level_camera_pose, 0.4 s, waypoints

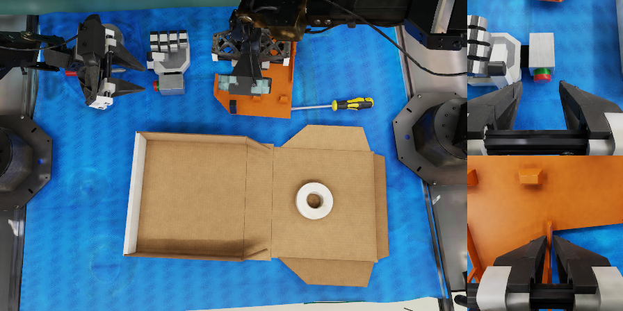R 41 732 350, 5 100 -1, -99 5 9, 5. L -200 711 315, 77 64 4, 4 0 -100, 36. Camera 771, 0 98 21, 100 0 0
R510683337505600499401505509005 L450678329577564504504500400036

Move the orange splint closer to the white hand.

R504682335503600500400503498000
